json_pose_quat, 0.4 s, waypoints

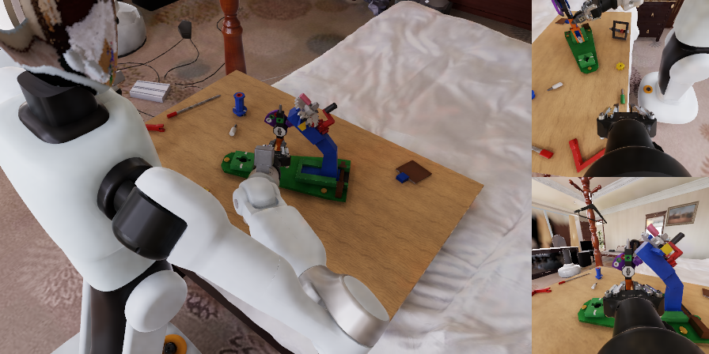R 504 0 232, 83 52 -23, 53 -85 0, 20. L 255 303 168, 8 -50 -86, -99 -15 0, 31. Camera -198 -616 1003, 52 49 -70, 69 -72 0
{"right": {"position": [0.504, 0.000, 0.232], "rotation": [0.171, -0.754, -0.216, -0.596], "gripper": 0.020}, "left": {"position": [0.255, 0.303, 0.168], "rotation": [0.171, 0.732, -0.629, 0.201], "gripper": 0.031}}

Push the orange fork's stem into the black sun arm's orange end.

{"right": {"position": [0.507, -0.004, 0.233], "rotation": [0.121, -0.741, -0.255, -0.609], "gripper": 0.000}, "left": {"rotation": [0.170, 0.732, -0.629, 0.201], "gripper": 0.030}}
